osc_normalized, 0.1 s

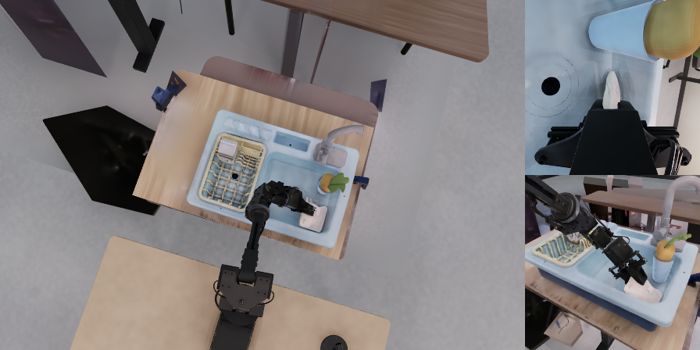R 272 -96 43, 1 -75 -67, 0 -67 75, 9. Camera 117 -14 1180, 18 5 -98, 28 -96 0

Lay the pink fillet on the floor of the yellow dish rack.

[0.000, 0.001, 0.005, 0.000, 0.000, 0.000, 1.00]
